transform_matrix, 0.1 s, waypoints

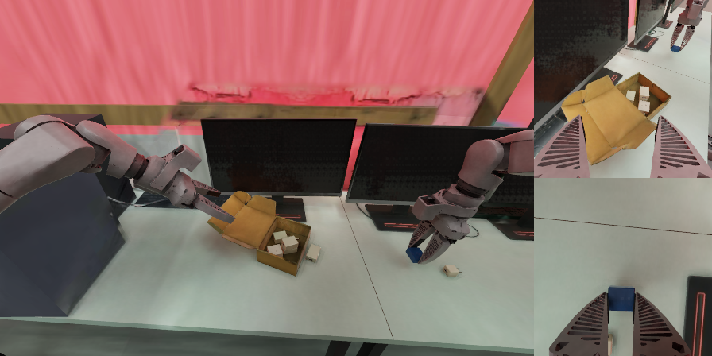R 493 -430 60, 0 12 -99, 100 4 1, 43. L 535 163 196, 34 -62 -71, -88 -48 0, 119. Base. Camera 49 24 607, 84 2 -54, 3 -100 1
right matrix: -0.038 0.999 0.004 0.493 0.992 0.037 0.123 -0.430 0.123 0.009 -0.992 0.060; gripper: 0.043
left matrix: 0.341 -0.878 0.337 0.535 -0.621 -0.479 -0.620 0.163 0.706 0.002 -0.708 0.196; gripper: 0.119
base: 0.000 0.000 0.000

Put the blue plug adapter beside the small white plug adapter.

right matrix: -0.002 1.000 -0.001 0.470 0.990 0.002 0.140 -0.453 0.140 -0.001 -0.990 0.051; gripper: 0.000
left matrix: 0.339 -0.875 0.346 0.535 -0.620 -0.484 -0.618 0.163 0.708 -0.005 -0.706 0.196
base: 0.000 0.000 -0.003
